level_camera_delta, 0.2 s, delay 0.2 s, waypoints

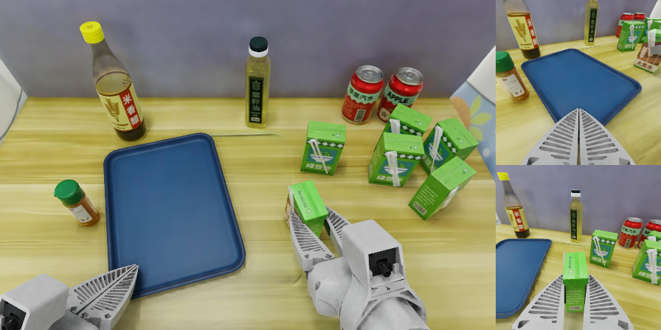R 94 485 246, -22 48 85, 97 0 25, 38. L -180 535 172, 32 61 72, 91 0 -41, 0. Camera 556, 0 82 58, 100 0 0

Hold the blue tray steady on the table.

R500469500501500500492 L500500500500500500500
